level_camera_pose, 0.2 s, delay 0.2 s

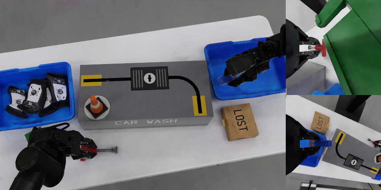R 300 951 431, -28 96 2, -44 -15 89, 24. L -184 1100 212, 42 91 1, -4 1 100, 21. Camera 1118, 0 93 36, 100 0 0
R575738358472596502456485589024 L454775303542591501496501600021

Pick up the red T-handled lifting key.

R565728351450587497471487595000 L454775303542591501496501600000
